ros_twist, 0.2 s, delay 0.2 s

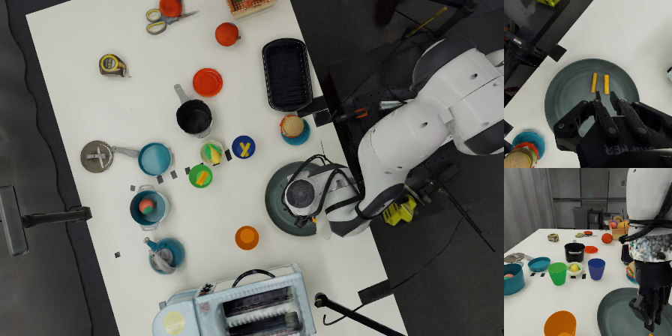R 417 144 90, -16 20 -97, 75 66 1, 26. Camera 586 53 1369, -3 -8 -100, -95 32 0

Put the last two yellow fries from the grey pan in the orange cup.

twist: {linear: {x: 0.000, y: 0.000, z: 0.000}, angular: {x: 0.00, y: 0.00, z: 0.00}}
gripper: {position: 0.027}
